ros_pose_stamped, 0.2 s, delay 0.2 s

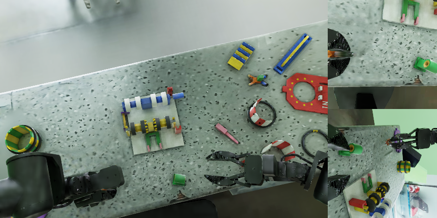R 244 -168 87, 26 89 -37, 96 -28 1, 45. L 235 134 70, 2 -33 -95, -99 -12 2, 10. Camera 148 -13 1018, 31 -5 -95, -17 -99 0
right_pose: {position: {x: 0.2438, y: -0.1683, z: 0.0875}, orientation: {x: -0.659, y: -0.501, z: -0.451, w: 0.334}}
right_gripper: {position: 0.0448}
left_pose: {position: {x: 0.2346, y: 0.1345, z: 0.0702}, orientation: {x: 0.739, y: -0.653, z: 0.118, w: 0.116}}
left_gripper: {position: 0.0099}

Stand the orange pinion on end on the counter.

right_pose: {position: {x: 0.2096, y: -0.1355, z: 0.0600}, orientation: {x: -0.636, y: -0.478, z: -0.484, w: 0.365}}
right_gripper: {position: 0.0439}
left_pose: {position: {x: 0.2330, y: 0.1160, z: 0.0685}, orientation: {x: 0.720, y: -0.640, z: 0.193, w: 0.188}}
left_gripper: {position: 0.0000}
